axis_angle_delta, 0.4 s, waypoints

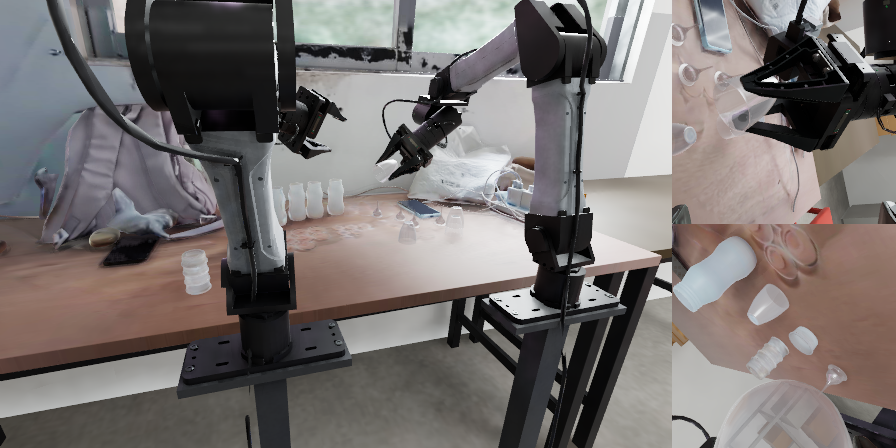R 341 -69 181, 3 79 -61, -58 -48 -66, 43. L 276 75 269, 48 -82 -31, -16 -43 89, 61. Camera -369 230 324, 91 -23 -34, -24 -97 0

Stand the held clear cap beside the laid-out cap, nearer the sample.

right position: -0.5 1.0 -6.6; rotation: -0.57 -0.61 0.55 41.2; gripper: 3.2
left position: -0.2 1.1 1.6; rotation: 0.54 -0.84 -0.09 8.2; gripper: 6.2
